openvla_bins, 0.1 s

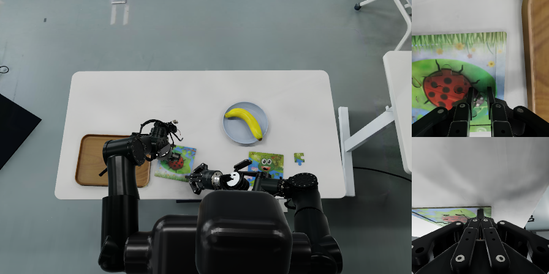R -72 167 1294, -70 3 71, -27 91 -31, 0. L -169 92 1322, 0 32 95, -97 -21 7, 21. Camera 1296, 0 -32 -95

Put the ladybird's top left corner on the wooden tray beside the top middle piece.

128 128 128 128 128 128 0 127 128 128 128 128 128 0
